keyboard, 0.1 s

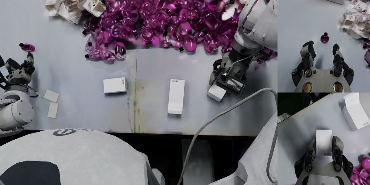R 95 825 108, -36 70 -61, -86 0 51, 51. L -599 781 222, -26 44 86, 94 -10 33, 59. Camera 854, -20 97 11, 98 21 0

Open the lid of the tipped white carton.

R> a1 r15 x3 L> d4 r1 s3 k2 q1 l3
